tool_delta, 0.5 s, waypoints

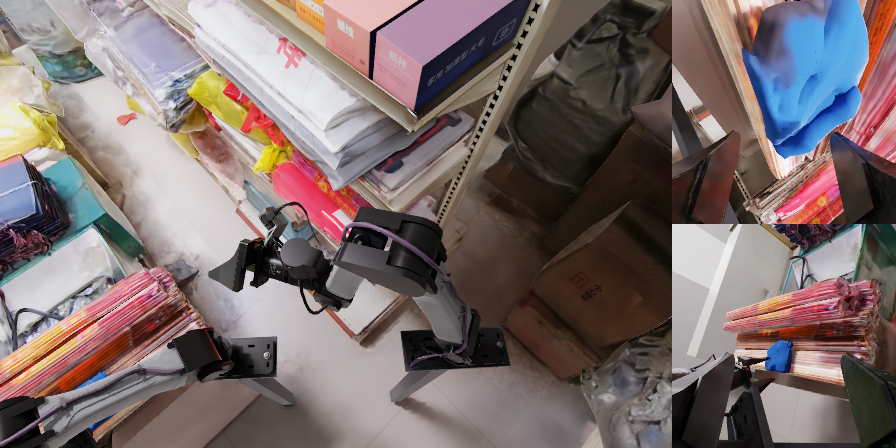R -239 773 314, -94 9 34, 28 77 57, 87. L -583 1040 29, -34 81 48, -48 -58 66, 75. Camera 795, -2 88 47, 100 2 0

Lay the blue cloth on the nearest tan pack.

R500500500500500500501 L536549420511503494512
